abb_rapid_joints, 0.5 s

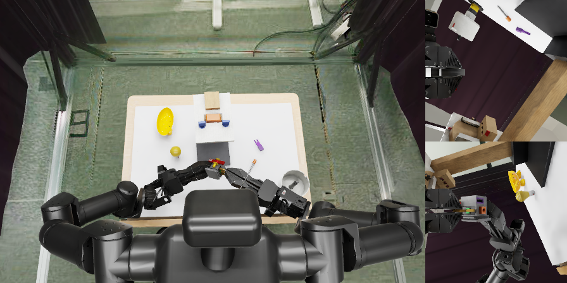R joints -21 -72 89 -117 133 41 4, 277 -55 233, 53 85 -1, -81 51 27, 5. L joints -29 56 -83 -96 149 30 -40, 313 13 186, 33 -93 15, 46 30 84, 12. Camera 3 16 1334, 34 -1 -94, -2 -100 1
T_ROB_R: MoveAbsJ [-20.8,-71.7,89.3,-116.5,133.4,41.3,3.9], vmax, fine, tool0;
T_ROB_R: g_MoveTo 4.7;
T_ROB_L: MoveAbsJ [-29.2,55.7,-83.5,-95.7,148.5,30.5,-39.5], vmax, fine, tool0;
T_ROB_L: g_MoveTo 12.2;

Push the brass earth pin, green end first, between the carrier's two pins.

T_ROB_R: MoveAbsJ [-21.0,-70.7,89.1,-115.9,133.5,41.0,4.3], vmax, fine, tool0;
T_ROB_R: g_MoveTo 0.0;
T_ROB_L: MoveAbsJ [-29.2,55.7,-83.5,-95.5,148.6,30.6,-39.7], vmax, fine, tool0;
T_ROB_L: g_MoveTo 0.0;
